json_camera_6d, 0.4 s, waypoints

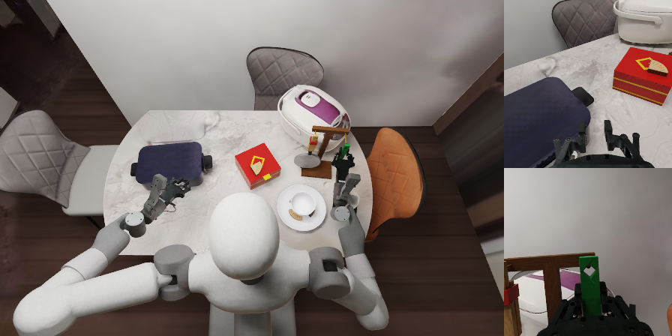R 383 -69 1105, 12 -98 14, 99 11 -6, 21. L -284 58 1105, 47 -56 68, 87 43 -24, 23. Camera 1202, -1 -47 -88
{"right": {"position": [0.383, -0.069, 1.105], "rotation": [-0.047, -0.148, -0.988, 0.992, 0.112, -0.064], "gripper": 0.021}, "left": {"position": [-0.284, 0.058, 1.105], "rotation": [0.161, -0.708, -0.688, 0.869, 0.431, -0.241], "gripper": 0.023}}

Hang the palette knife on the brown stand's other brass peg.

{"right": {"position": [0.383, -0.084, 1.112], "rotation": [-0.043, -0.149, -0.988, 0.991, 0.117, -0.060], "gripper": 0.007}, "left": {"position": [-0.284, 0.059, 1.105], "rotation": [0.161, -0.707, -0.688, 0.870, 0.431, -0.240], "gripper": 0.022}}
